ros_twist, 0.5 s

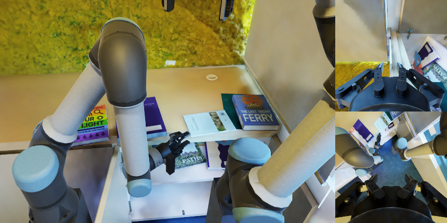R -99 -98 1063, 0 0 -100, -57 -82 0, 85. L 288 -169 413, 56 -83 -1, -1 1 -100, 42. Camera -504 -18 1183, 79 -7 -61, -9 -100 0

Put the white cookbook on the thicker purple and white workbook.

right_twist: {linear: {x: 0.000, y: 0.000, z: 0.000}, angular: {x: 0.00, y: 0.00, z: 0.00}}
right_gripper: {position: 0.085}
left_twist: {linear: {x: 0.037, y: -0.060, z: 0.005}, angular: {x: 0.00, y: 0.00, z: 0.00}}
left_gripper: {position: 0.043}
